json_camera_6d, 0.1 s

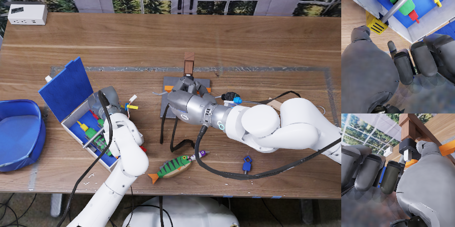R 46 -77 954, 2 -78 63, 100 0 -3, 25, tips -71 -144 226, -70 -180 228, -35 -148 128, -15 -150 123, 1 -156 118. L -169 -19 1208, 6 34 94, -75 -61 27, 46, tips -61 143 222, -60 198 222, -27 155 120, -5 155 118, 13 161 109. Camera 1195, 0 -40 -92
{"right": {"position": [0.046, -0.077, 0.954], "rotation": [-0.019, -0.626, -0.780, 1.000, 0.005, -0.028], "gripper": 0.025, "thumb": [-0.071, -0.144, 0.226], "index": [-0.070, -0.180, 0.228], "middle": [-0.035, -0.148, 0.128], "ring": [-0.015, -0.150, 0.123], "little": [0.001, -0.156, 0.118]}, "left": {"position": [-0.169, -0.019, 1.208], "rotation": [-0.662, 0.717, -0.219, -0.747, -0.609, 0.267], "gripper": 0.046, "thumb": [-0.061, 0.143, 0.222], "index": [-0.060, 0.198, 0.222], "middle": [-0.027, 0.155, 0.120], "ring": [-0.005, 0.155, 0.118], "little": [0.013, 0.161, 0.109]}}

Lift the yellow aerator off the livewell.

{"right": {"position": [0.046, -0.076, 0.955], "rotation": [-0.020, -0.626, -0.779, 1.000, 0.004, -0.029], "gripper": 0.046, "thumb": [-0.075, -0.135, 0.228], "index": [-0.074, -0.187, 0.229], "middle": [-0.035, -0.148, 0.128], "ring": [-0.015, -0.150, 0.123], "little": [0.001, -0.156, 0.118]}, "left": {"position": [-0.169, -0.019, 1.209], "rotation": [-0.662, 0.716, -0.219, -0.747, -0.609, 0.267], "gripper": 0.048, "thumb": [-0.060, 0.144, 0.222], "index": [-0.060, 0.198, 0.222], "middle": [-0.027, 0.155, 0.120], "ring": [-0.005, 0.155, 0.118], "little": [0.013, 0.161, 0.109]}}
